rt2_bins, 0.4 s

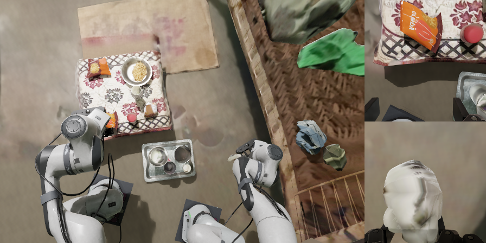R 368 -410 250, -16 -13 -98, 71 -71 -2, 54. L 287 345 401, -1 0 -100, 48 -88 0, 88. Camera 289 115 1386, 17 -10 -98, 28 -95 15

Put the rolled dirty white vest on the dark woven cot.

0 145 151 185 144 138 77 213 128 128 128 128 128 128 0
